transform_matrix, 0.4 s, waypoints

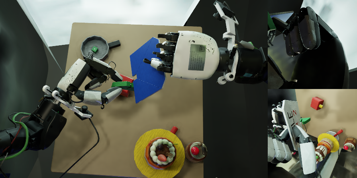R 439 -49 258, -26 55 -80, 8 -81 -58, 4, tips 44 87 62, 44 58 68, 22 75 5, 35 74 -9, 46 75 -28. L 414 38 168, -6 -91 42, 100 -3 8, 10, tips 40 -92 69, 38 -54 71, 22 -73 14, 36 -74 -2, 50 -73 -16. Camera 174 10 870, 31 -1 -95, 5 -100 3
right matrix: 0.962 0.081 -0.260 0.439 0.216 -0.808 0.548 -0.049 -0.166 -0.583 -0.795 0.258; gripper: 0.004; thumb: 0.044 0.087 0.062; index: 0.044 0.058 0.068; middle: 0.022 0.075 0.005; ring: 0.035 0.074 -0.009; little: 0.046 0.075 -0.028
left matrix: 0.061 0.996 -0.063 0.414 -0.421 -0.031 -0.906 0.038 -0.905 0.082 0.418 0.168; gripper: 0.010; thumb: 0.040 -0.092 0.069; index: 0.038 -0.054 0.071; middle: 0.022 -0.073 0.014; ring: 0.036 -0.074 -0.002; little: 0.050 -0.073 -0.016

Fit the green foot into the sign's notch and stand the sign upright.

right gripper: 0.000; thumb: 0.044 0.088 0.062; index: 0.045 0.057 0.068
left matrix: 0.107 0.988 -0.111 0.417 -0.418 -0.057 -0.906 0.036 -0.902 0.144 0.407 0.172; gripper: 0.000
